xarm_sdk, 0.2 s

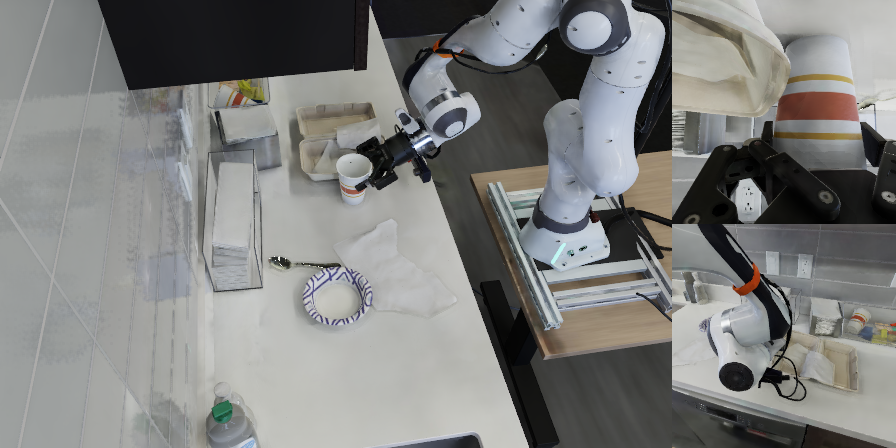R 487 -161 249, 88 15 -45, -17 99 -1, 79. Camera 651 839 1284, -8 -63 -77, -99 12 0
arm.set_servo_cartesian([487.3, -160.7, 249.0, -179.2, 63.1, -169.4])
arm.set_gripper_position(759)

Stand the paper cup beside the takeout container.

arm.set_servo_cartesian([487.0, -160.0, 251.8, -179.8, 63.0, -169.8])
arm.set_gripper_position(761)
